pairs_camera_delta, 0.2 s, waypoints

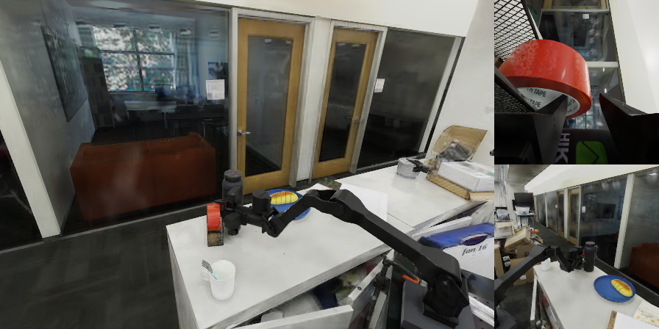R -113 162 920, -91 -18 38, 2 -92 -40, 40. Camera 622, 3 -92 -39

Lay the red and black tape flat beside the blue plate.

position x=-1 y=+0 z=+0 rotation rx=-0.1 ry=+0.0 rz=-0.1 grip=-40
